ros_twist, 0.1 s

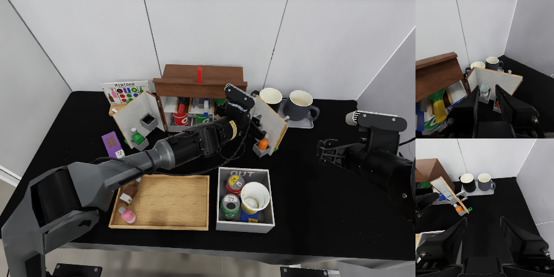R 282 -340 235, 72 -7 -69, -12 -99 -2, 70. L 418 -167 187, 68 -60 -42, -65 -76 3, 32. Camera 21 -49 638, 57 1 -82, 2 -100 0

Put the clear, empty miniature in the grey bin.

right_twist: {linear: {x: 0.000, y: 0.000, z: 0.000}, angular: {x: 0.00, y: 0.00, z: 0.00}}
right_gripper: {position: 0.070}
left_twist: {linear: {x: -0.002, y: 0.002, z: -0.006}, angular: {x: 0.00, y: -0.01, z: -0.03}}
left_gripper: {position: 0.033}
